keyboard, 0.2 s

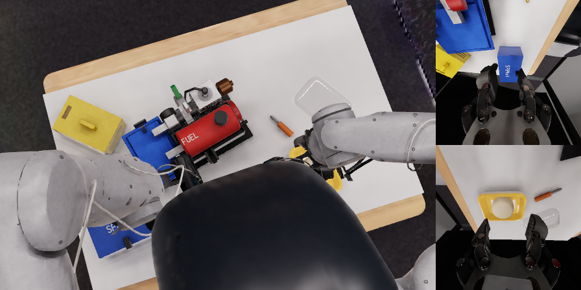R 208 1175 204, -3 100 -1, -34 0 94, 80. L -141 1103 93, -1 100 0, 44 1 -90, 39. Camera 1270, 0 98 20, 100 0 0

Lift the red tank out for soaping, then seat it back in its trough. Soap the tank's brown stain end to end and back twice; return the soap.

L> d18 r8 w22
